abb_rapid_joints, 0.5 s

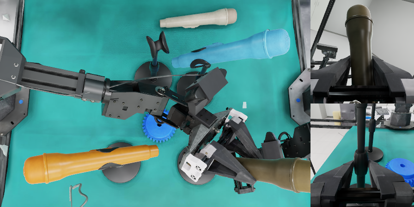R joints 41 15 60 -146 73 172, -171 -109 125, -15 99 -7, 99 15 0, 23. L joints -7 28 -7 -135 47 108, -178 -155 333, -61 -76 24, -61 63 48, 33. Camera -161 5 798, 20 1 -98, 1 -100 -1
T_ROB_R: MoveAbsJ [40.6,14.9,59.6,-145.8,72.9,172.2], vmax, fine, tool0;
T_ROB_R: g_MoveTo 22.8;
T_ROB_L: MoveAbsJ [-6.6,27.6,-6.5,-135.0,46.7,107.5], vmax, fine, tool0;
T_ROB_L: g_MoveTo 32.5;

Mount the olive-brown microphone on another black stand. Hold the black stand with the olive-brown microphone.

T_ROB_R: MoveAbsJ [40.4,14.9,59.8,-145.7,72.7,172.1], vmax, fine, tool0;
T_ROB_R: g_MoveTo 0.0;
T_ROB_L: MoveAbsJ [-6.7,26.2,-1.2,-137.4,49.5,111.6], vmax, fine, tool0;
T_ROB_L: g_MoveTo 0.0;
